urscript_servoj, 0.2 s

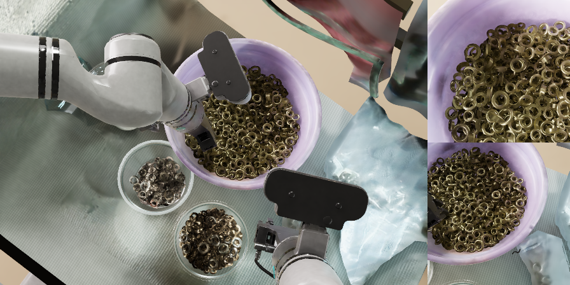R joints 14 108 -93 -114 -148 -102 182, 313 -223 167, 28 12 -95, 38 -92 0, 39. L joints -77 -125 130 31 124 55 -201, 394 -33 70, 21 -14 -97, -55 -84 0, 15. Camera 227 -156 800, 20 14 -97, 57 -82 1
servoj([0.2529, 1.8853, -1.6273, -1.9860, -2.5872, -1.7808, 3.1819]) # right
rq_move(101) # right
servoj([-1.3406, -2.1785, 2.2766, 0.5336, 2.1610, 0.9600, -3.4999]) # left
rq_move(195) # left

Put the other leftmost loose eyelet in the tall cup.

rq_move(103) # right
servoj([-1.3255, -2.0944, 2.2799, 0.7015, 2.1605, 1.0677, -3.5498]) # left
rq_move(255) # left
